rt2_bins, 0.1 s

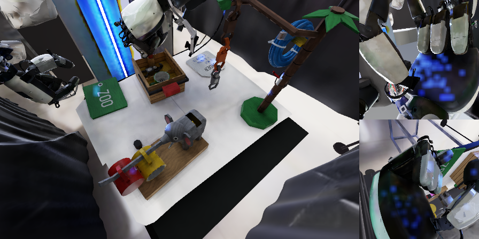R 178 -212 54, -10 97 -24, -22 21 95, 27, tips 14 98 77, 16 44 82, 15 73 13, 34 72 4, 50 73 -9. L 261 11 103, -72 13 -69, -13 -99 -5, 33, tips 35 -105 68, 35 -44 70, 19 -73 9, 32 -72 -5, 47 -70 -19. Camera 668 -182 402, -41 33 -85, 60 80 2

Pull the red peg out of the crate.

0 126 128 126 134 135 116 191 128 128 128 128 128 128 128 128 128 128 128 128 128 128 128 128 128 128 128 128 128 172 128 128 128 128 128 128 128 128 128 128 128 128 128 128 128
